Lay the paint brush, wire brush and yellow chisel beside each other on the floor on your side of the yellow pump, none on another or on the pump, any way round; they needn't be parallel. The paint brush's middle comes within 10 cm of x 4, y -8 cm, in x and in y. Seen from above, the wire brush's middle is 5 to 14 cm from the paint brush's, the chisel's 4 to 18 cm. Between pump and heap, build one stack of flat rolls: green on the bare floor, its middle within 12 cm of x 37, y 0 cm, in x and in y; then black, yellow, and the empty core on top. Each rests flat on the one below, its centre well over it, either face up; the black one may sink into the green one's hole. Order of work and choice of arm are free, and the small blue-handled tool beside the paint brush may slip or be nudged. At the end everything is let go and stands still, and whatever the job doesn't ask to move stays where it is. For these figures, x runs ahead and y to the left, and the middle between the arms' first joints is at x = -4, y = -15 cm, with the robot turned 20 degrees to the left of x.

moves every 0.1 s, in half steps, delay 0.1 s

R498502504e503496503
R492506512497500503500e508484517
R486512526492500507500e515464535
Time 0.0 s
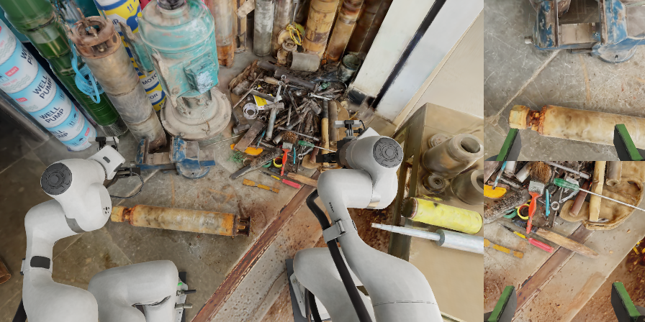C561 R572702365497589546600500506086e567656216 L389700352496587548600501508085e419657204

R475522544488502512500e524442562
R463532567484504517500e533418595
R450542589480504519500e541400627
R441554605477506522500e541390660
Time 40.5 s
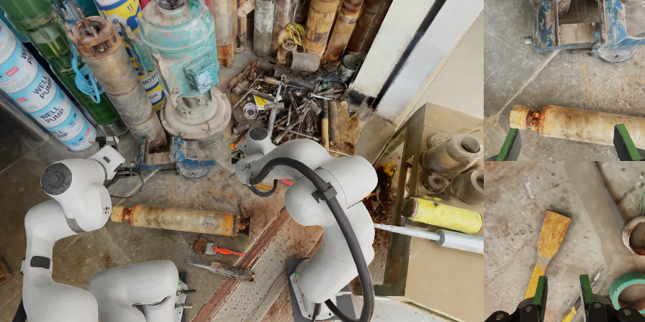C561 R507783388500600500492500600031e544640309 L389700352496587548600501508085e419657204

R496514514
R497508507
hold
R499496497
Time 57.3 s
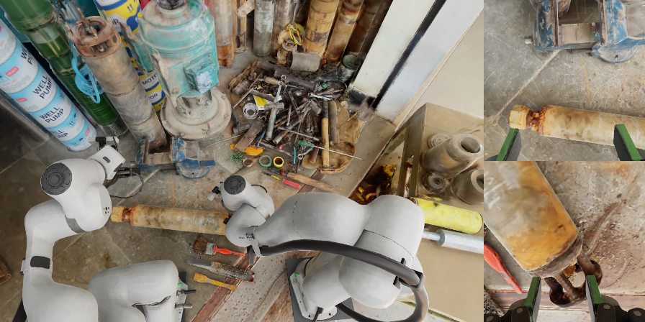C561 R487766334499600502561500579043e561630275 L389700352496587548600501508085e419657204

R524514606495508496500
R523522608495508496500
R525528608494510495500
R524534610494510495500
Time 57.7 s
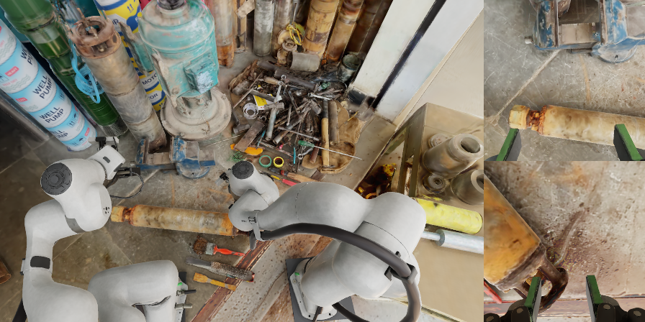C561 R492766347498600502567500574043e560630279 L389700352496587548600501508085e419657204

R523538612495510496500
R523540612495508496500
R524544615495508496500
R524548615497508497500
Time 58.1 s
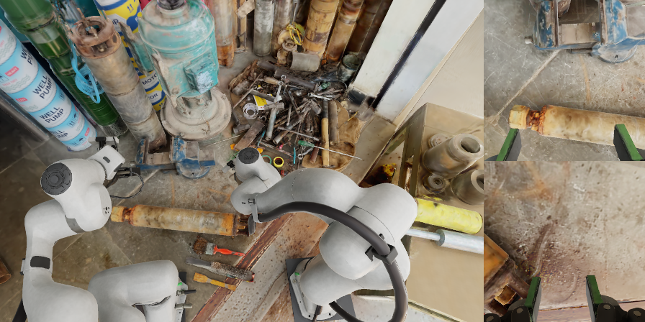C561 R497768360499600501573500569043e556631286 L389700352496587548600501508085e419657204

R524552615497508497500
R524556615497508497500
R526558615497510497500
R526558615499510497500
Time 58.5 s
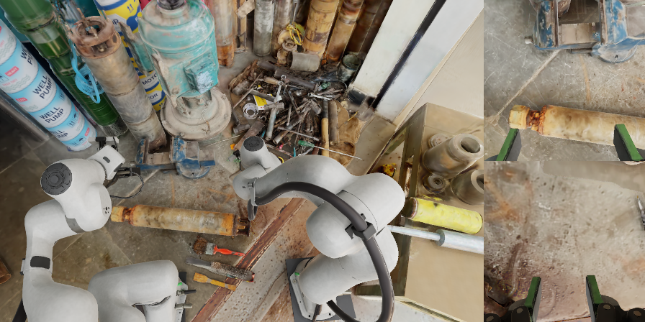C561 R502771373499600501577500563043e552633294 L389700352496587548600501508085e419657204

R525560617498510499500
R526560615498508499500
R527560614496508498500
R525562613496510500500
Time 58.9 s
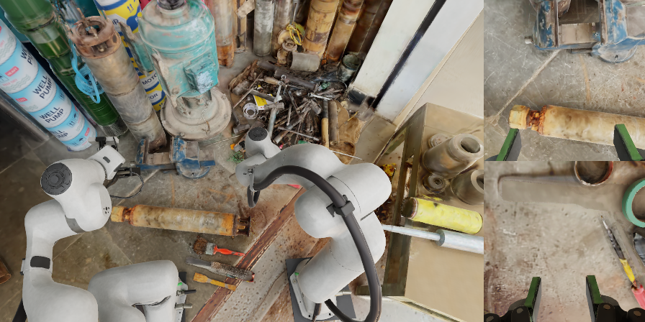C561 R507776386500600502581498558043e548637304 L389700352496587548600501508085e419657204

R523560608496510500500
R521560598495510502500
R516556584495508502500
R514552570495504502500
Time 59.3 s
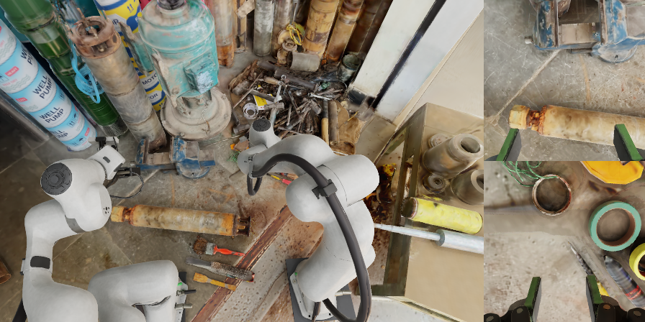C561 R511780399501600502585498552043e545641312 L389700352496587548600501508085e419657204

R510546560495502502500
R508542550495502502500
R507540543493502501500
R507538538493502501500
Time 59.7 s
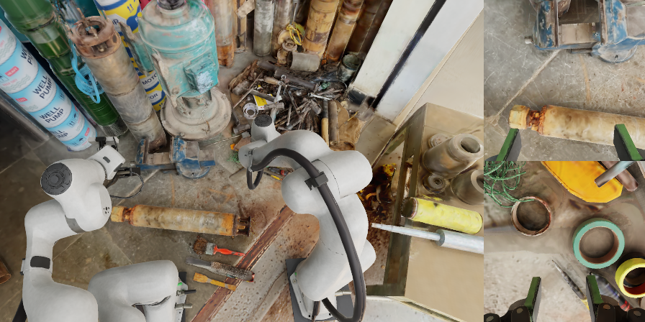C561 R513782405501600503586498550043e544644316 L389700352496587548600501508085e419657204

R508538535493502501500
R508540535492502503500
R509540533492502503500
R508540530492500503500
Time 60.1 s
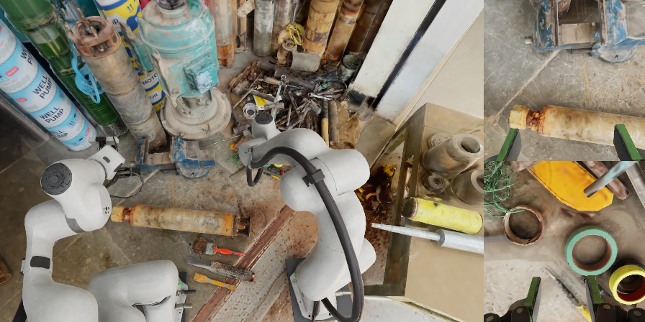C561 R514782408501600503587498548043e543645318 L389700352496587548600501508085e419657204

R504538524493498501500
R502536519493498501500
R500534515493498501500
R500532513493498501500
